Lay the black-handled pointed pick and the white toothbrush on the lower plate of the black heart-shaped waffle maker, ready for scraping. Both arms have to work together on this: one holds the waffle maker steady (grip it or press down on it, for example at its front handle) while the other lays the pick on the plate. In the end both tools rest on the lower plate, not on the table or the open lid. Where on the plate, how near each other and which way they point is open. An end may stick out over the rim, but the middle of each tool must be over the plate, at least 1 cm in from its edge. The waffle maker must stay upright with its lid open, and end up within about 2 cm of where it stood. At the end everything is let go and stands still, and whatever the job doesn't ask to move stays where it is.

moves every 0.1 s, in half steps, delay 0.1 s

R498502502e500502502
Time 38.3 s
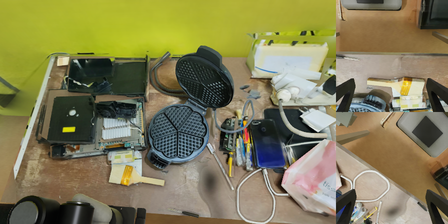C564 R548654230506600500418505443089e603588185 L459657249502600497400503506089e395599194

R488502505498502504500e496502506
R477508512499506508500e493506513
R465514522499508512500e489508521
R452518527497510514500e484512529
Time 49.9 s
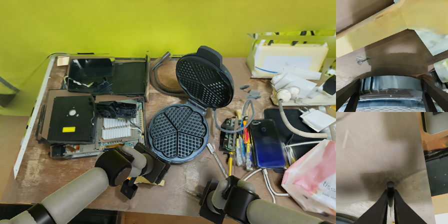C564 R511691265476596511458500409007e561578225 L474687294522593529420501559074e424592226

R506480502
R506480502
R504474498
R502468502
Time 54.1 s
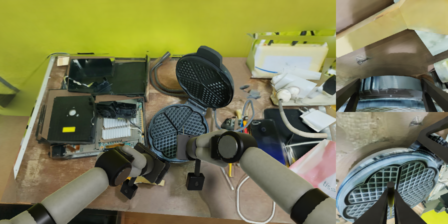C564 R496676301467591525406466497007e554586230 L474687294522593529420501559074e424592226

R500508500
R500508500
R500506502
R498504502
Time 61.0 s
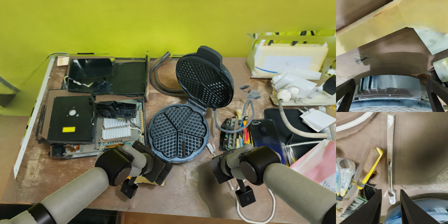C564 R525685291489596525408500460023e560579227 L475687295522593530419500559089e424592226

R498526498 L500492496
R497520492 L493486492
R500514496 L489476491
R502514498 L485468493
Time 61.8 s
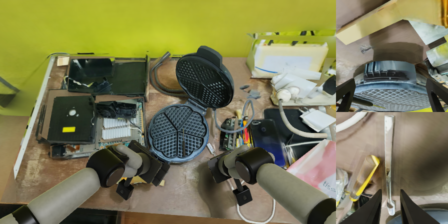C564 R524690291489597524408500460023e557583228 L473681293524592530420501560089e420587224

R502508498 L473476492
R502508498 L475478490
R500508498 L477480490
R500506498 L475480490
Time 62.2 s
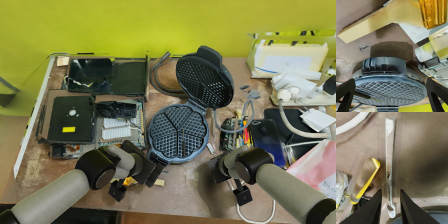C564 R525691291490597524408500460023e557584228 L469676292523592531420500559089e416584222

R500504498 L475480490
R500504500 L475480490
R500506500 L475480490
R500506498 L485486491
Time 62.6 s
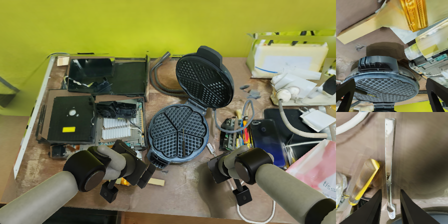C564 R525692292490597524408500460023e557584228 L464673291523592531420500559089e414580220

R500504496 L485488491
L487486489
R502504500 L483484491
R502504500 L483484493
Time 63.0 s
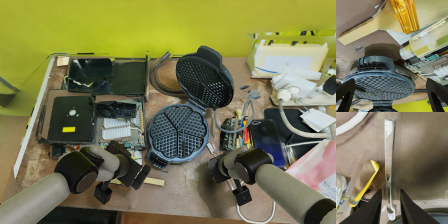C564 R524692291490597524408500460023e556585228 L461670290522592531420500559089e412578219

L487488491
L487490491
L489490491
L491490493
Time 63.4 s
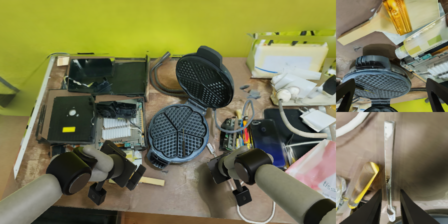C564 R525693291490597524408500460023e556585228 L458668290522592531420500559089e410576217

L491490493
L493490492
L492492495
R500502500 L494492494
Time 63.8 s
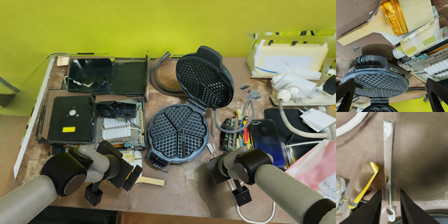C564 R524693291490597524408500460023e556585228 L457667289522592531420499559089e409574216

L494494494
L496494494
L496492494
L496492494
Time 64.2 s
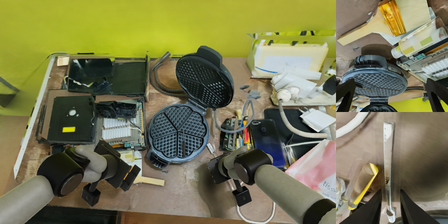C564 R524693291490597523408500460023e556585228 L456666289522592531419500559089e409574216

L494492494
L493494492
L495494492
L494494494
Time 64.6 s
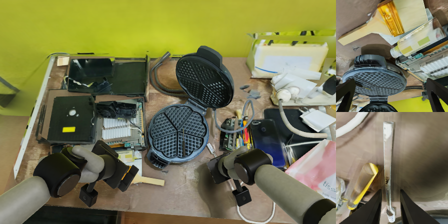C564 R524693291490597523408500460023e556585228 L454665289522592531419500559089e408573215

L496492494
L494492494
L498496496
L500498496
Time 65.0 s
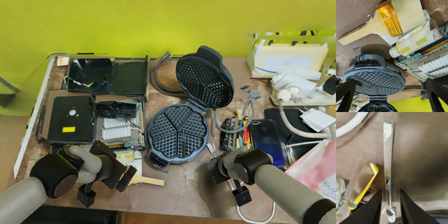C564 R524693291490597524408500460023e556585228 L454664288522592531419500559089e408572214

L500498496
L500498496
L500498496
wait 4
R500500500500500500477
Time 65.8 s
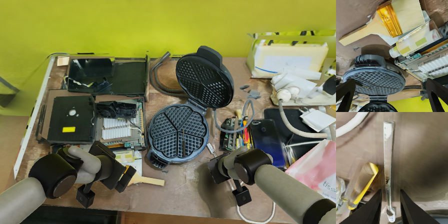C564 R524693291490597524408500460023e556585228 L453664288523592531420500559089e408572214

R502500500500500500477
R502500500500500500491
R502500500500500498495
R502500500500500498495
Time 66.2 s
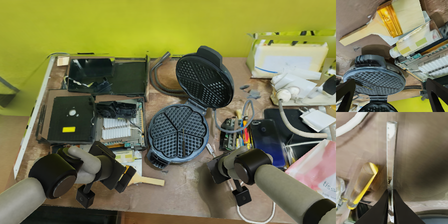C564 R524693291489597524408500460006e556585228 L453664288523593530420500559089e408572214

R502500500500500500495
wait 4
R504490496
R509480491
R513474489
R514478497
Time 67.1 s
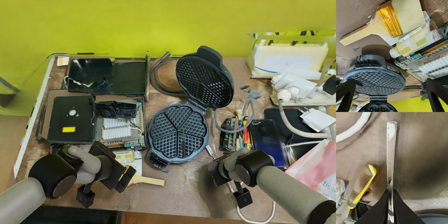C564 R525691289488597523409499459006e558584227 L453664288523593530419500559089e408572214

R510478499
R506476496
R506470496
R510468497
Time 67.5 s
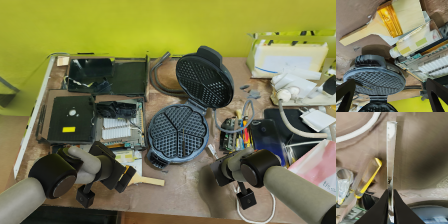C564 R526687289488597523409499459006e561580226 L453664288523593530419500559089e408572214

R512470497
R510478495
R508478493
R506474494
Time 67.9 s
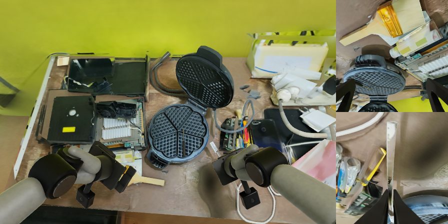C564 R527681289488596524409499459006e563575225 L453664288523593530419500559089e408572214

R506470496
R506468498
R506476496
R506490498
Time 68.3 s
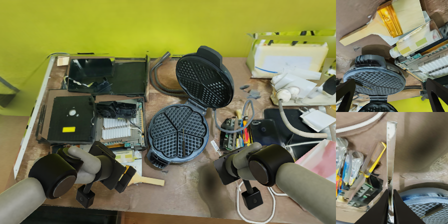C564 R527676289488596524409499459006e565571224 L453664288523593530419500559089e408572214

R506498496
R504502494
R504502494
R504502494
R504502494
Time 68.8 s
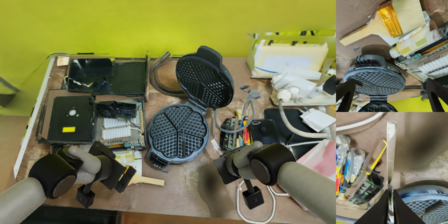C564 R527675289489596524409499459006e565571224 L453664288523593530419500559089e408572214

R502500496
hold
hold
hold
